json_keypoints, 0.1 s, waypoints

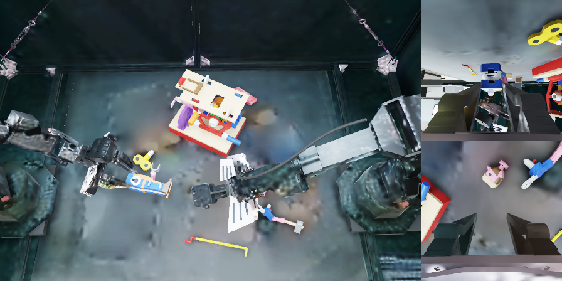R 2 -102 73, 28 5 -96, -94 -18 -29, 45. L 25 164 93, -22 -81 -54, 97 -25 -1, 30. Camera -313 -21 961, 45 -1 -89, -1 -100 1
{"right": {"points": [-31.5, -108.4, 187.7, 33.0, -96.0, 82.0, -28.6, -107.8, 63.4]}, "left": {"points": [51.3, 261.7, 157.5, 49.9, 157.9, 92.3, 1.1, 170.3, 93.1]}}

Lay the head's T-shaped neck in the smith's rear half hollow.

{"right": {"points": [-18.1, -127.0, 174.8, 42.3, -118.3, 66.3, -21.4, -118.0, 50.8]}, "left": {"points": [51.0, 262.2, 157.3, 34.8, 161.9, 92.6, 15.5, 166.9, 92.7]}}
